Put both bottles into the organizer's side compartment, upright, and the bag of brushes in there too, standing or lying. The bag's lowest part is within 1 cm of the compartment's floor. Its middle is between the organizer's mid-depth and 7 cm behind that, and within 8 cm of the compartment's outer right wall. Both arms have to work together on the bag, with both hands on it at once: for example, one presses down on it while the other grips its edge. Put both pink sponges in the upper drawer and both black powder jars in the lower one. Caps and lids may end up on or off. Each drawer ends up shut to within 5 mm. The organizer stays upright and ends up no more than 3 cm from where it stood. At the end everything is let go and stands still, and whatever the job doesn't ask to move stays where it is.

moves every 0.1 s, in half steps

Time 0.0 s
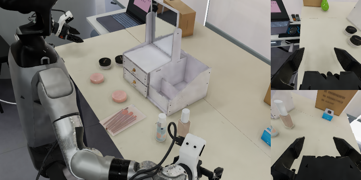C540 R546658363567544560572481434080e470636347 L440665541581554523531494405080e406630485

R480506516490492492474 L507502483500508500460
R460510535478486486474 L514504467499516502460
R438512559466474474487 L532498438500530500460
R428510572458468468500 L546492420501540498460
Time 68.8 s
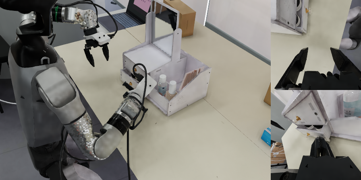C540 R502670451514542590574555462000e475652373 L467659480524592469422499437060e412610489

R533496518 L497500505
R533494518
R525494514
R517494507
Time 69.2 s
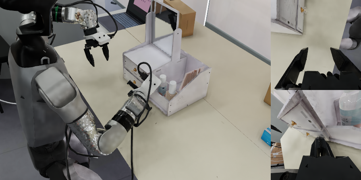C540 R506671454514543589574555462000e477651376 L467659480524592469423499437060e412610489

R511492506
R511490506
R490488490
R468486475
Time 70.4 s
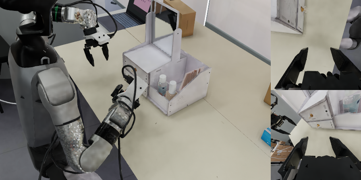C540 R494662441512537592576557467060e468651362 L467659481524592469423499436060e412610489

R509494500
R509494500
R509494500
R509494500
R509494500
R509494500
R506494501
R506496501
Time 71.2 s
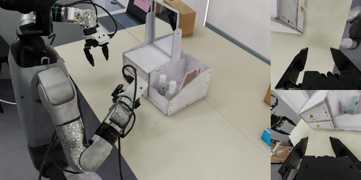C540 R494662441513536592576556467060e468651362 L467659481524592469423499436060e412610489

R504496500
R504498500
R504498502
R504498500
hold
R504498500
R504498500
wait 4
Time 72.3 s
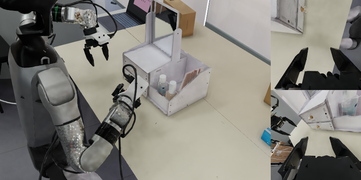C540 R495661441513536592576556467060e468651362 L467659481524592469423499436060e412610489

hold
hold
hold
hold
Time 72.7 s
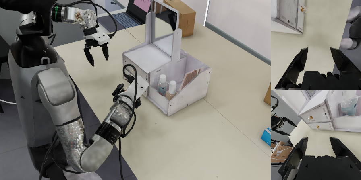C540 R495661441514536592576556467060e468651362 L467659481524592469423499436060e412610489

hold
hold
hold
hold
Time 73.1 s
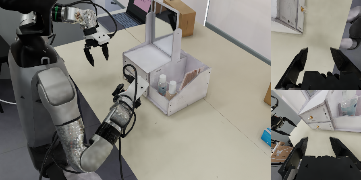C540 R495661441514536592576556467060e468651362 L467659481524592469423499436060e412610489

hold
hold
hold
hold
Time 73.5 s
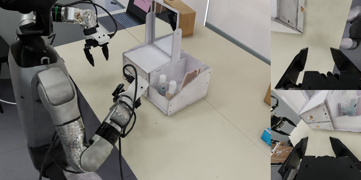C540 R495661441514536592576556467060e468651362 L467659481524592469423499436060e412610489

done
